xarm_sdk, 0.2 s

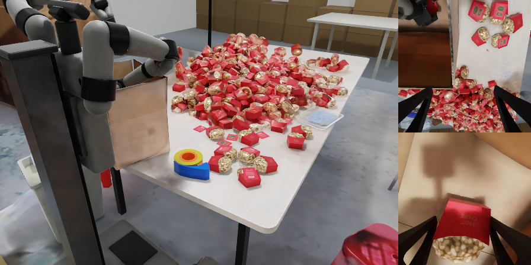R 204 134 43, -2 17 -99, 97 23 2, 74. L 315 253 385, 22 -4 -97, 19 98 0, 89. Camera -429 -899 705, 65 58 -49, 67 -74 0
right.set_servo_cartesian([203.5, 134.5, 42.9, 179.0, -9.7, 103.6])
right.set_gripper_position(700)
left.set_servo_cartesian([315.0, 252.5, 384.7, 179.9, 13.1, 168.8])
left.set_gripper_position(839)

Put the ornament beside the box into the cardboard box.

right.set_servo_cartesian([200.9, 134.5, 43.1, 179.6, -9.9, 103.7])
right.set_gripper_position(313)
left.set_servo_cartesian([311.4, 253.9, 382.3, 180.3, 12.8, 167.3])
left.set_gripper_position(845)
